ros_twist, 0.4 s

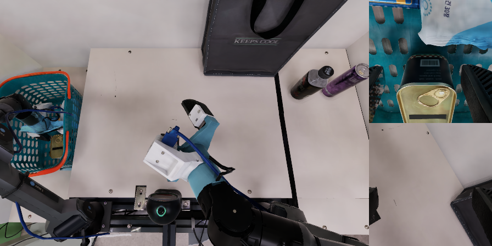R 241 1 408, 75 36 -55, 65 -51 56, 94. L 278 522 43, -24 -3 -97, 13 -99 0, 75. Camera 122 -20 838, 27 0 -96, 0 -100 0

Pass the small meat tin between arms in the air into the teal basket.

right_twist: {linear: {x: 0.000, y: 0.000, z: 0.000}, angular: {x: 0.00, y: 0.00, z: 0.00}}
right_gripper: {position: 0.094}
left_twist: {linear: {x: 0.058, y: 0.006, z: 0.204}, angular: {x: 0.08, y: -0.46, z: 0.00}}
left_gripper: {position: 0.075}
